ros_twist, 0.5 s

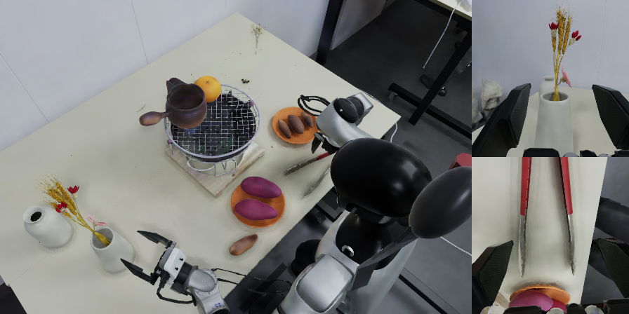R 208 -222 56, 0 16 -99, -99 11 2, 82. L 331 330 180, 88 37 31, 38 -92 0, 62. Camera 14 347 908, 38 -39 -84, -70 -71 1

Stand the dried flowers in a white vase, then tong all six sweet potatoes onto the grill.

right_twist: {linear: {x: 0.000, y: -0.001, z: 0.000}, angular: {x: 0.00, y: 0.01, z: 0.00}}
right_gripper: {position: 0.082}
left_twist: {linear: {x: 0.000, y: 0.000, z: 0.000}, angular: {x: 0.00, y: 0.00, z: 0.00}}
left_gripper: {position: 0.062}
